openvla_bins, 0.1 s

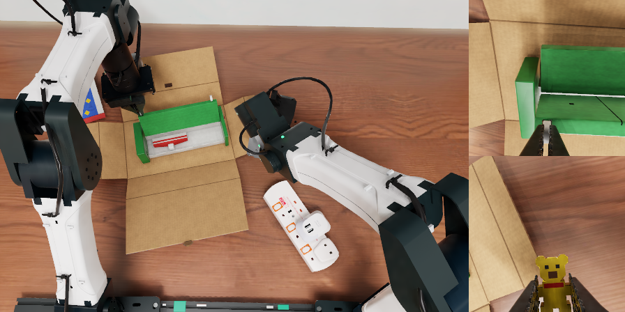R 84 -39 732, 9 -17 98, 99 14 -6, 23. L -211 -103 733, 5 49 87, 97 -21 7, 5. Camera 750, -1 -39 -92

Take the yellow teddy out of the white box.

134 130 132 129 128 131 19 128 128 128 128 128 128 0
